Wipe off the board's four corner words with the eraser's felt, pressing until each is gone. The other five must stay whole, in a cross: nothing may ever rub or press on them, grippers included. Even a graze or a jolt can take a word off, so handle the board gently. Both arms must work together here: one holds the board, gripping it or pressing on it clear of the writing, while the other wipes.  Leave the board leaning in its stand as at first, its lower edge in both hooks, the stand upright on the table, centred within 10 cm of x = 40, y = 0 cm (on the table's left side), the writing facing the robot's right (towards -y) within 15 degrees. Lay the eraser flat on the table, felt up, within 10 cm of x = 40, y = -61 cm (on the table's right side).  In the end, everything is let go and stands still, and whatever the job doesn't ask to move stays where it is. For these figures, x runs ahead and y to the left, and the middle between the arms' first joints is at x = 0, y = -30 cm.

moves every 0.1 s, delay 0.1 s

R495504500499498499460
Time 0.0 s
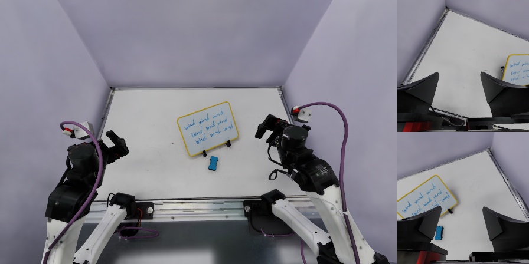C558 R571635341515534593596518478093 L418638326477535591593481531093

R491508500498497499460
R481518500496494498460
R471526499494490497486
R475523500495492497491
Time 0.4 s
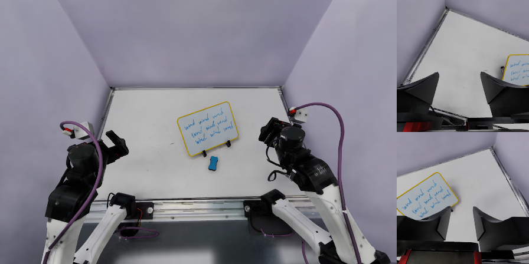C558 R567638340511536593597517482047 L418638326477535591593481531093

R475524501495493496500
R474523501495494497500
R468527501495491496500
R476519502497494498500
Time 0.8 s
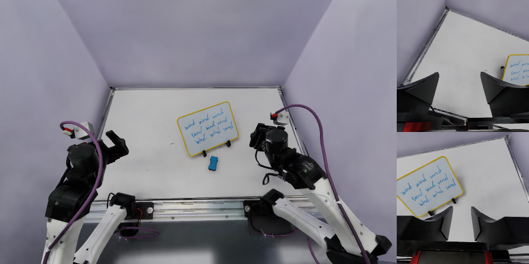C558 R558647339502543590599511493042 L418638326477535591593481531093

R476519503498494498500
R473517504498494499500
R465521503497491499500
R472517504498493499500
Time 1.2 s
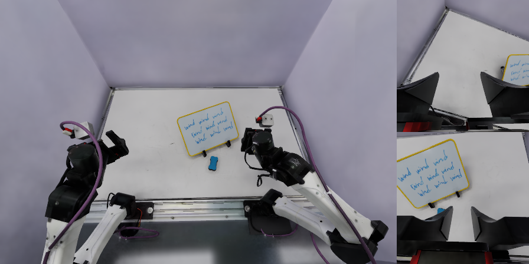C558 R550655339495550587600507502042 L418638326477535591593481531093

R471518504498493500500
R468517503498491501500
R461520501497489501500
R467515501498491501500
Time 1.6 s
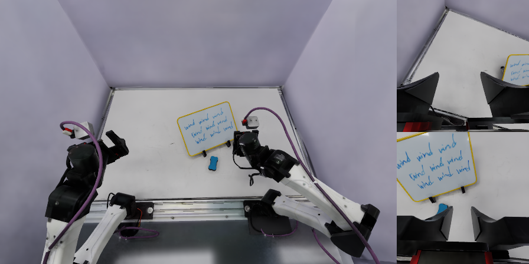C558 R543663340491556582600502510042 L418638326477535591593481531093

R466518501497490500500
R465520501497490500500
R460522501497488501500
R467518501498490501500
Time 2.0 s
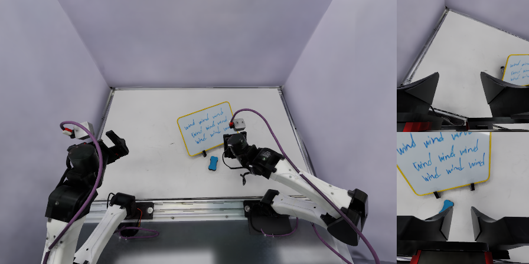C558 R534671340485562577598500519042 L418638326477535591593481531093

R466518500497489501500
R464517500497488500500
R460520500497486499500
R465516500498488500500
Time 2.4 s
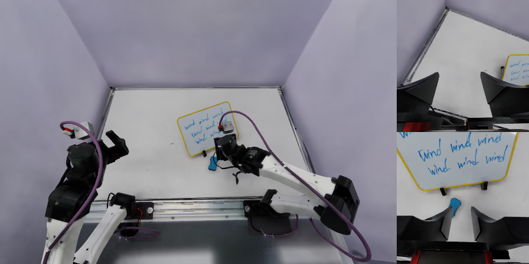C558 R526680339480568571596499527042 L418638326477535591593481531093

R468509502499489501500
R470503503501490503500
R471502503501491502500
R472500502501491502500
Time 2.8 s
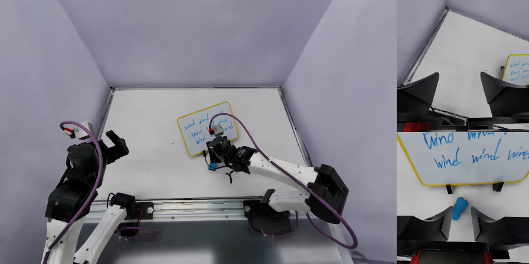C558 R520688339477572565594498535042 L418638326477535591593481531093

R475496503502492503500
R476492504502493503500
R477491505503494504500
R477491505503494503500
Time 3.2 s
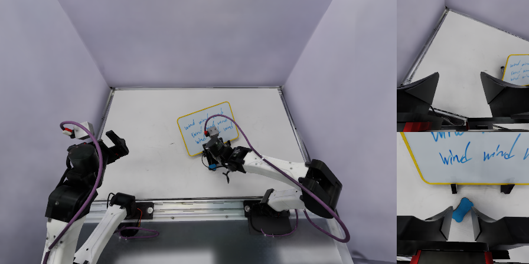C558 R516691338475575562592498540042 L418638326477535591593481531093

R478492504503494503500
R479493504502494503500
R481490504503495503500
R483488504504496504500
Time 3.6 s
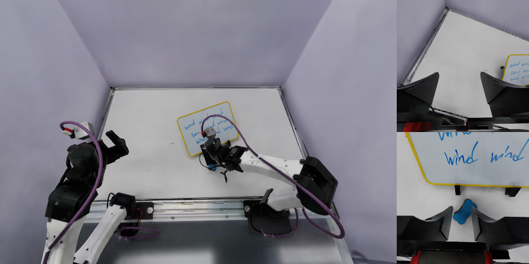C558 R514693338473576560591499542042 L418638326477535591593481531093

R484487505504497504500
R485486505504497504500
R486487504504497503500
R486487504504497503500
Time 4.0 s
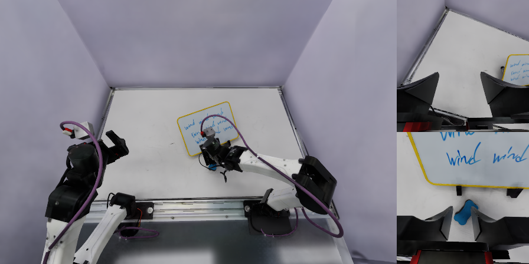C558 R513693338473576559590499543042 L418638326477535591593481531093

R488489504504497503500
R493493503502498502500
R498498502
hold
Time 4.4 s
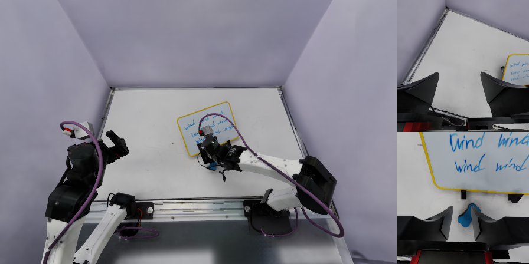C558 R510690339469573561589500545042 L418638326477535591593481531093

hold
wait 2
R501504501498501499500
R501507502497501498500
R501516504492501495500
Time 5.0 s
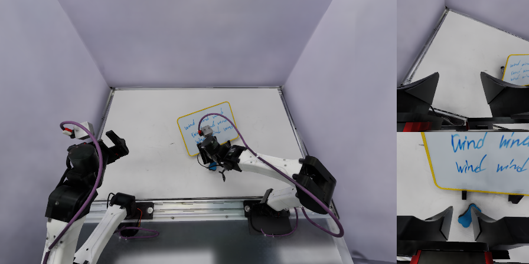C558 R509690339468573560589500546042 L418638326477535591593481531093

R503524505488500493500
R504529506486500492500
R507530504486500492500
R508523500489500493500
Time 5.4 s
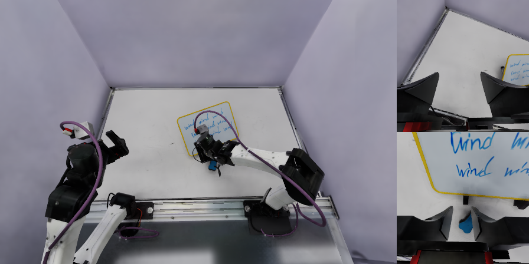C558 R507696342472579554589500546042 L418638326477536591593481531093

R506517499492500495500
R506513500494500496500
R505512502495500497500
R506512502496501497500
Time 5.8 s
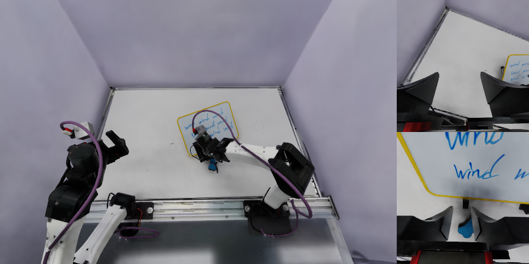C558 R507701343474584548588501547042 L418638326477536591593481531093

R505512503497501498500
R504510503
R503507504
R502505504
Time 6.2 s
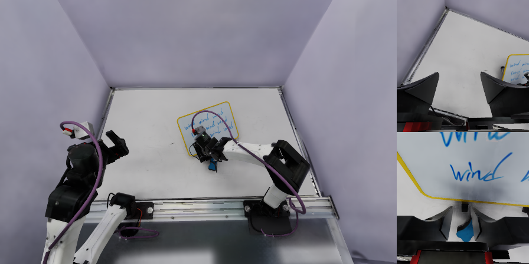C558 R507704343475585546588500547042 L418638326477536591593481531093

R502504504
R502503504
R503502503
R504501503
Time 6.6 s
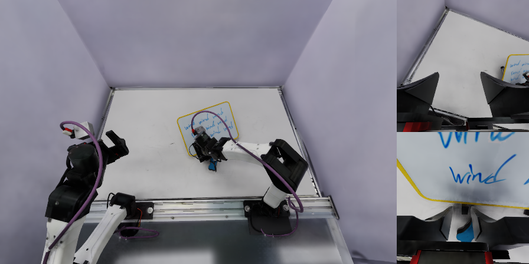C558 R507705344475585546588500547042 L418638326477536591593481531093

R504501502
R504501502
R504501502
R502501500
hold
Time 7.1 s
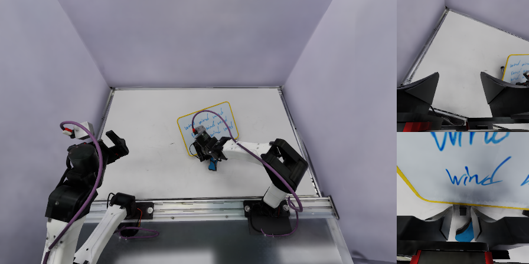C558 R508705345476585546589501546042 L418638326477536591593481531093

hold
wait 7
R501501500500500499471
R501501500500500499471
R501501500500500499480
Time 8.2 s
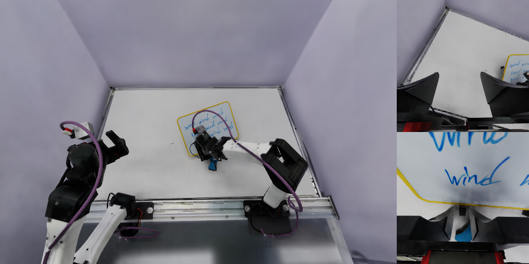C558 R508706345476585546589500546024 L418638326477536591593481531093

hold
hold
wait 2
R501500500500500500486
R501500500500500500486
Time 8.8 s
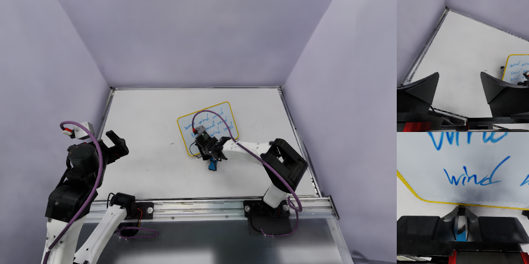C558 R508706345476586546589500546013 L418638326477536591593481531093

R501500500500500500488
R500499500500500500488
R500500500500500500487
R500499500
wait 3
R500498500
R500497500
R500494500501500500490
R500491500
R500486500502500501490
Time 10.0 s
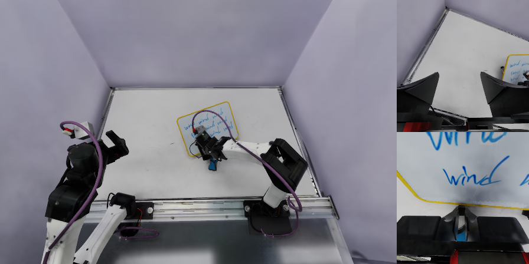C558 R508706345476586546589500546013 L418638326477536591593481531093

R500482501503500502490
R498479503504501502490
R496475505505501503490
R491474508506503504490
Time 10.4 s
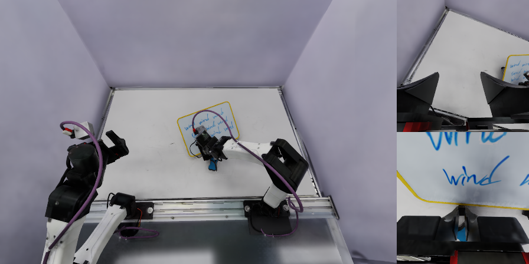C558 R509705344478587544589499546013 L418638326477536591593481531093

R487472511506504504490
R482473515507505505490
R478475518507506505490
R477481519507507504490
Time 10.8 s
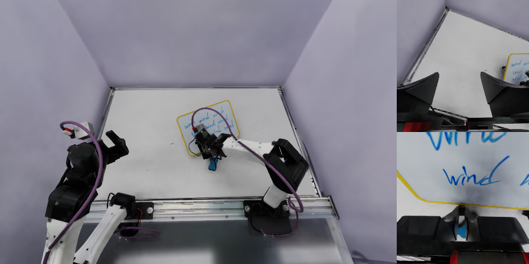C558 R508701345478587544589500545013 L418638326477536591593481531093

R480489516505507502490
R485492513505506501490
R487491512505506501490
R487489513506506502490
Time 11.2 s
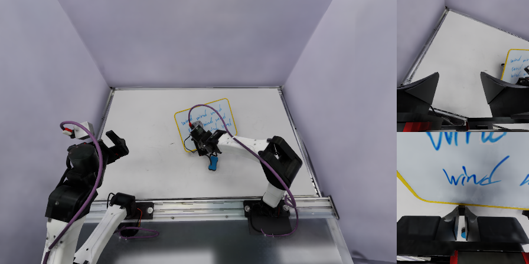C558 R504701347480587544591500541013 L418638326477536591593481531093

R485487514506506502490
R485488514507505502490
R485489513506505502490
R487489512506504502490
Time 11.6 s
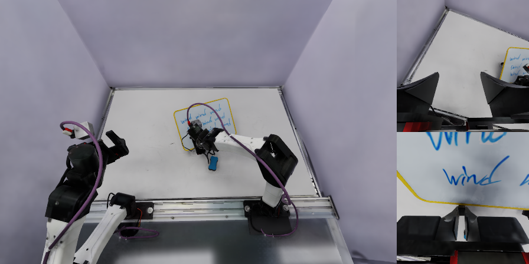C558 R502700349481588544592500539013 L418638326477536591593481531093

R488489511506504502490
R490489510507504502490
R492489509507503502490
R492489509507503502490
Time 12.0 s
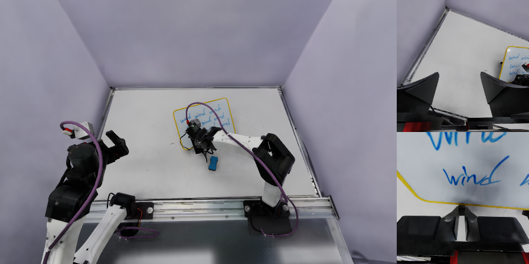C558 R500700350482588544593500537013 L418638326477536591593481531093

R492489509507503502490
R492489509507503502490
R492490509507502502490
R494492507505501502490
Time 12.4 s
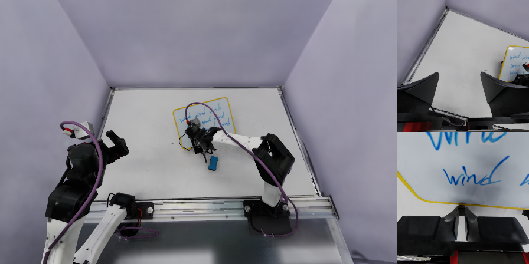C558 R500699350483587546593499536013 L418638326477536591593481531093

R496494506504501502490
R496495505503501503490
R496496504502500502490
R497497502
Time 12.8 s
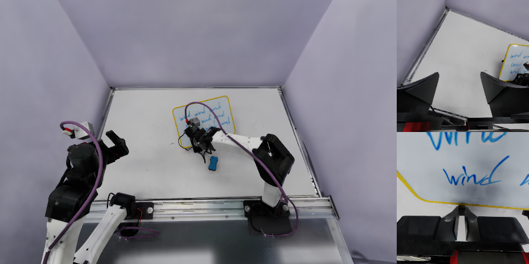C558 R499698352483585549594499535013 L418638326477536591593481531093

R499498500
hold
hold
hold
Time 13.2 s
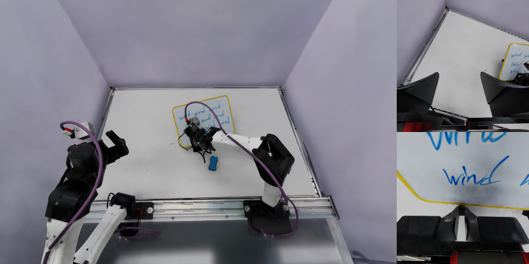C558 R498698352482585550594499535013 L418638326477536591593481531093

R500500499
R500502499
R500506499499500501490
R500510499
R501515498
R503519497498500501490
R505523495497500500490
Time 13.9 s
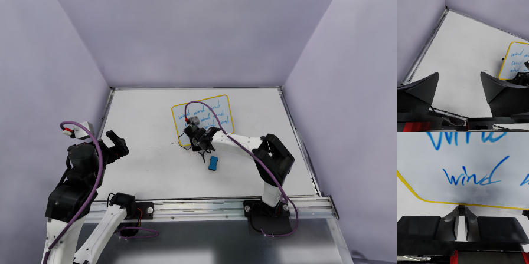C558 R497698353480583552594501535013 L418638326477536591593481531093

R506522494496500499490
R505522495496500499490
R505523495496500499490
R506525495495500499490
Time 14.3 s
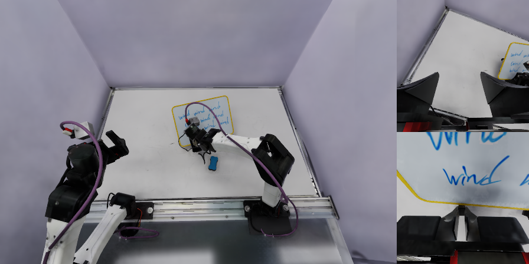C558 R497699354479583552594502535013 L418638326477536591593481531093

R507527493494500498490
R507526493494500498490
R507523494494500498490
R507521493495500499490
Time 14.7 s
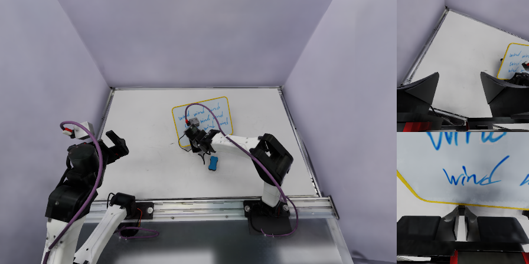C558 R497701354479583552594502535013 L418638326477536591593481531093

R507520493495500499490
R508520493495500498490
R508518493495500498490
R507516494495500498490
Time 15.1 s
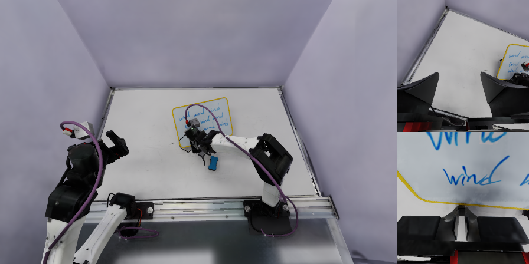C558 R497703353479583552594502535013 L418638326477536591593481531093

R505512496496500499490
R503506498
hold
hold
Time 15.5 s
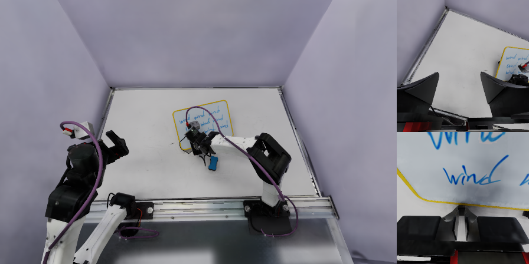C558 R498706352480585549594502535013 L418638326477536591593481531093

R501501499
hold
R501501499
R501501499
R501501498
R501501498
R501501498
R501501498
R501501499500500500507 L502502502500502499460
R500500500 L505504504500504498460
L512509510500509495460
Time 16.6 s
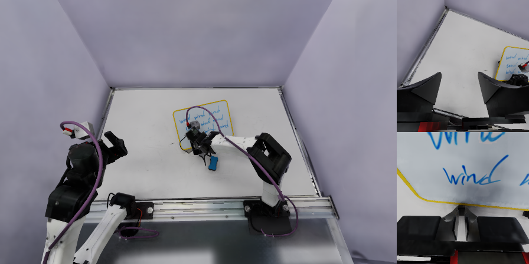C558 R498706352480585549594502535013 L418638326478536591593481530068

L518513515500513492487
R500499500500500500509 L526516522501520488492
L534516526502525486500
R500498500500500500514 L540516530503529485500
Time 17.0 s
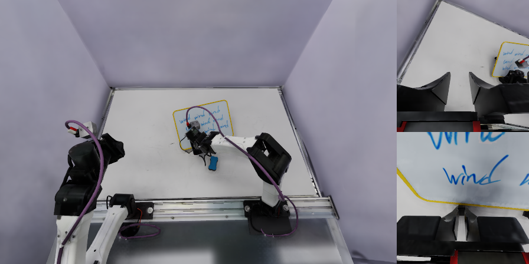C558 R498706352479585549594502535013 L421644329487541590593474525042

R500497500 L545515531504532484500
R500496500 L545513530505532484500
R500494499500500500490 L542510529506530483500
R499493499500500500509 L541508528507530484500
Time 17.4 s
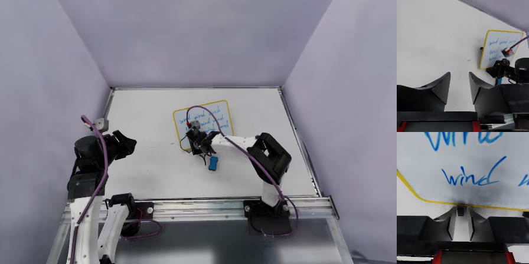C558 R498706352479585549594503535025 L431653337516544588591459504042

R500492499500500500511 L540507528508529483500
R500490496500500500513 L538507527508529483500
R501488493 L537505526508528482500
R503482487 L536504526509527482500
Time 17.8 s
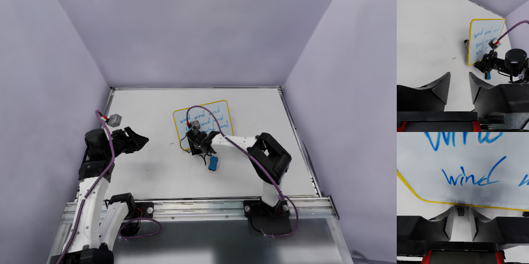C558 R498706352479585549594503535034 L441661345545541580581445483042

R506475481 L536503525509527482500
R510472475502502499500 L537503523509527482500
R512473469503504498500 L538500521510528481500
R515480469505507497533 L539499520511529481500
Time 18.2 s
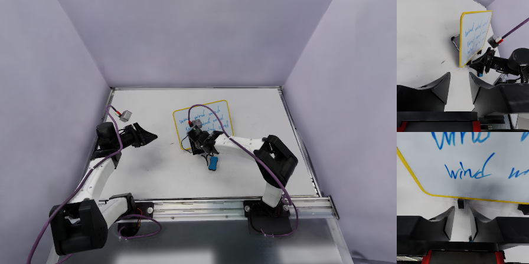C558 R499700350478583551594505534034 L450670354567533567565431469042

R519486472506511496533 L538501518510529481500
R522492478509515496523 L535499515510527483500
R523494482511518496500 L532494514510525484500
R523494484513520497500 L524483511512520488500
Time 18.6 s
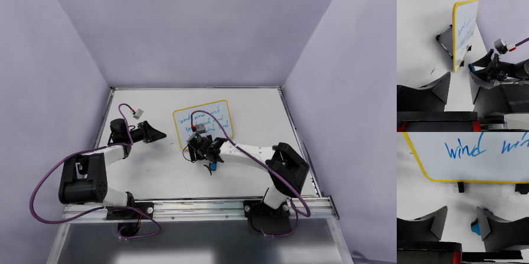C558 R502696342482581556596503527066 L459679360585520549543419459042

R523492487514520497500 L518477511513516491500
R524491488515521498500 L511475505513511494500
R525490488515521498500 L508478502510508496500
R527490488516521497500 L505484500507506498500
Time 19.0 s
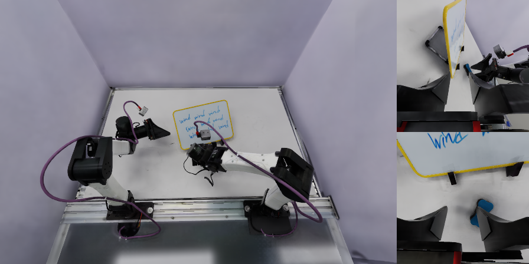C558 R506696337492574566599500511066 L464678363591510540530419450042

R527490488516521497500 L504486499505504499500
R524491492513516496500 L504489500504504499500
R524491493512515496500 L504489500504503499500
R523492494512514496500 L504490500504503499500
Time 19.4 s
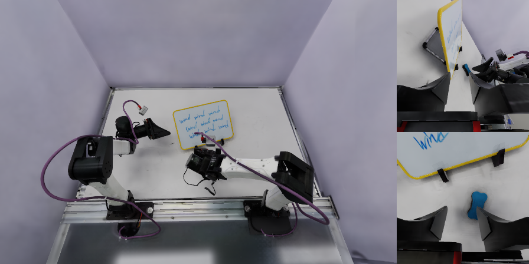C558 R510695333503567574600501495066 L464676363592508538528420447042

R523492492511513495500 L502493500502502500500
R520493493510510494500 L501496500
R520494494509509494500
R519494495509509493500
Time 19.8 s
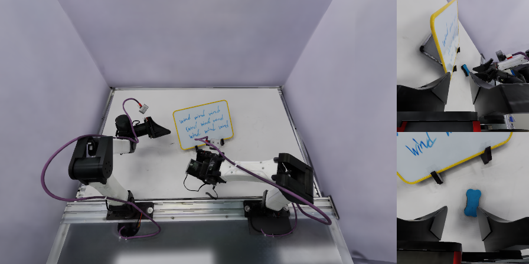C558 R513694331510563577599503485066 L465674363593506536526421444042

R518495494509509493500
R517495494509508492500
R514493496509506493500
R510490498508504494500
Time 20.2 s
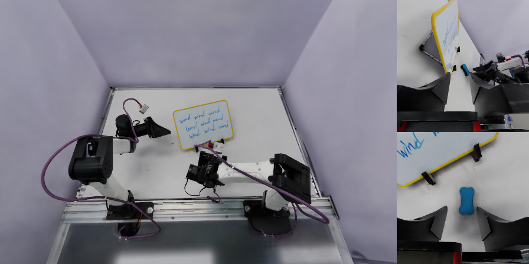C558 R516696329517560578597502477066 L465675363593507536526420446042

R507488500507502495500
R505489501506501494500
R504489501505500494500
R504489501505499494500
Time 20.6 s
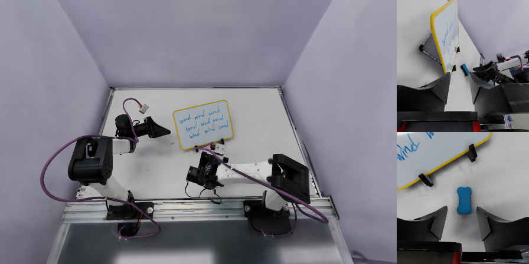C558 R517695329520558579596504473066 L465674363593507536526420445042

R503490501505499494500
R504491501505499494500
R504494501503499495500
R505497501502500496500
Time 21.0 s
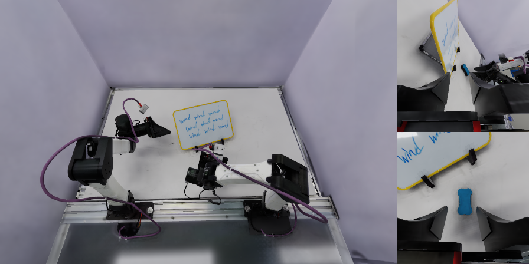C558 R517693329521555581597502474066 L465674363593507536527421445042

R503499500
hold
hold
hold
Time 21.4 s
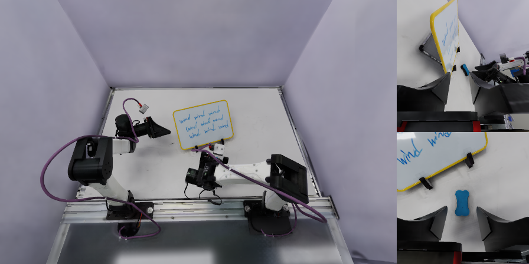C558 R519693329523553582597499474066 L465674363593507536527421445042

hold
R499504500 L500504501
R500507500 L501507501
R500515500 L503516502501499500500
R502523499 L504524503
R503528499 L505534503
R504530499 L505540502499498500500
